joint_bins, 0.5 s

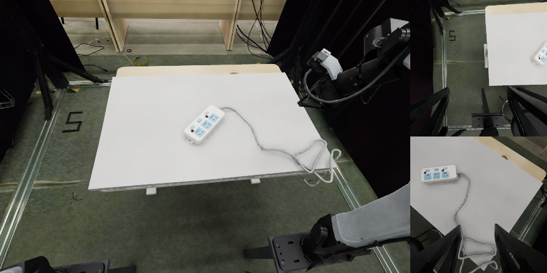R joints -20 96 87 -64 -28 -56, 369 -361 187, 41 35 -85, 65 -76 0, 58. L joints 12 78 99 -83 5 12, 282 353 303, 48 0 -88, -3 -100 -2, 98. Camera 19 10 551, 54 -12 -83, -12 -99 7

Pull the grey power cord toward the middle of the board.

123 127 138 116 134 129 154 128 128 128 128 128 128 255
